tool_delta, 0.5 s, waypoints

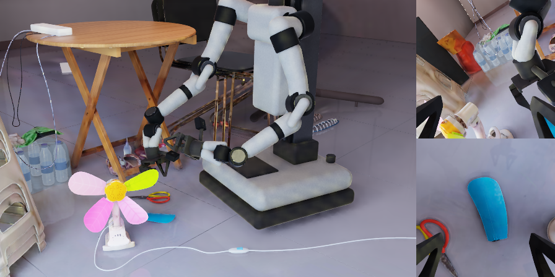R -197 823 1796, 18 98 -9, -43 0 -90, 89. L -124 629 1662, -83 6 55, 49 53 69, 89. Base. Camera 1001, 0 34 94, 100 0 0

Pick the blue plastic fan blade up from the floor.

R500500500499499500500 L500500500501499500500 B522499503
